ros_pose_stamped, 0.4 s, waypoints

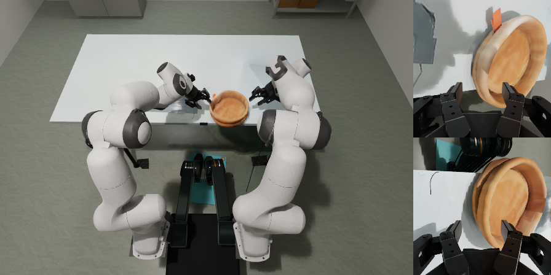R 638 -294 101, 0 56 -83, 0 83 56, 58. L 611 -5 105, 0 -57 -82, 17 -81 56, 57. Camera -146 -34 1088, 48 1 -87, 1 -100 -1
right_pose: {position: {x: 0.6383, y: -0.2936, z: 0.1010}, orientation: {x: -0.001, y: -0.957, z: -0.291, w: 0.000}}
right_gripper: {position: 0.0578}
left_pose: {position: {x: 0.6107, y: -0.0052, z: 0.1054}, orientation: {x: 0.951, y: 0.079, z: -0.025, w: 0.298}}
left_gripper: {position: 0.0574}

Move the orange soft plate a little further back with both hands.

right_pose: {position: {x: 0.6349, y: -0.2593, z: 0.0501}, orientation: {x: -0.006, y: -0.956, z: -0.294, w: 0.002}}
right_gripper: {position: 0.0580}
left_pose: {position: {x: 0.6143, y: -0.0395, z: 0.0524}, orientation: {x: 0.950, y: 0.081, z: -0.024, w: 0.300}}
left_gripper: {position: 0.0576}
